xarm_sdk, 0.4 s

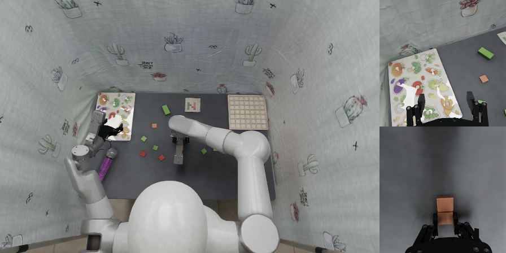R 432 7 13, 1 0 -100, 1 100 0, 23. L 467 322 200, 79 -21 -58, -29 -96 -4, 71. Camera 64 -27 1223, 36 -1 -93, 0 -100 1
right.set_servo_cartesian([432.2, 6.8, 13.3, -180.0, 0.4, 179.3])
right.set_gripper_position(275)
left.set_servo_cartesian([467.4, 321.7, 199.5, -175.7, -54.4, -20.1])
left.set_gripper_position(850)

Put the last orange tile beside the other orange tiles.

right.set_servo_cartesian([432.4, 7.1, 13.4, -179.9, 0.1, 179.4])
right.set_gripper_position(405)
left.set_gripper_position(468)
